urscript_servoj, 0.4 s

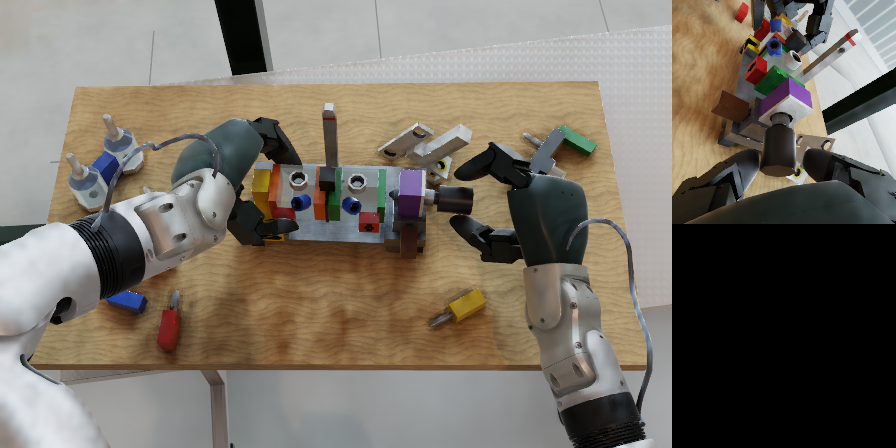R joints -17 -23 12 4 -26 1 -16, 364 -97 162, 44 80 -41, 74 -6 67, 35, tips -27 56 125, -25 97 122, -53 37 50. L joints -93 52 -109 5 -72 19 31, 365 67 166, -3 -72 -70, 100 -4 1, 53, tips 22 49 121, 24 111 119, 49 35 46. Camera 1 3 803, 46 3 -89, 1 -100 -3
servoj([-0.2984, -0.3954, 0.2095, 0.0733, -0.4594, 0.0236, -0.2829]) # right
rq_move(162) # right
set_thumb([-0.027, 0.056, 0.125]) # right
set_index([-0.025, 0.097, 0.122]) # right
set_middle([-0.053, 0.037, 0.050]) # right
servoj([-1.6154, 0.9119, -1.9009, 0.0869, -1.2541, 0.3385, 0.5370]) # left
rq_move(113) # left
set_thumb([0.022, 0.049, 0.121]) # left
set_index([0.024, 0.111, 0.119]) # left
set_middle([0.049, 0.035, 0.046]) # left

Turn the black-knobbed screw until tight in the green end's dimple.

servoj([-0.3022, -0.3900, 0.2349, 0.2576, -0.5643, -0.2593, -0.5655]) # right
rq_move(186) # right
set_thumb([-0.027, 0.057, 0.124]) # right
set_index([-0.025, 0.097, 0.121]) # right
rq_move(233) # left
